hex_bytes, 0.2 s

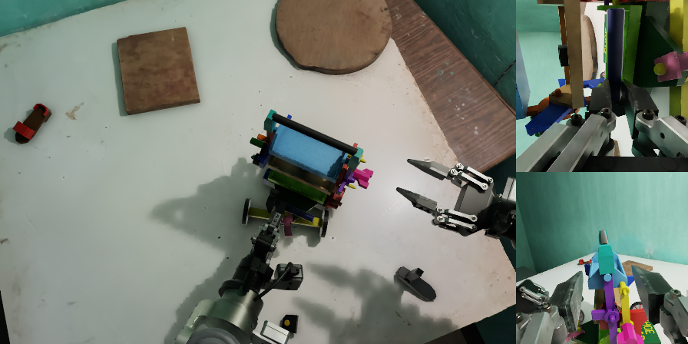R 225 670 229, -90 0 43, 43 -1 90, 48. L 42 820 223, 38 35 86, -15 94 -32, 13. Camera 922, 0 94 33, 100 0 0

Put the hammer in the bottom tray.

800800800800800800754803805803800800800FFF
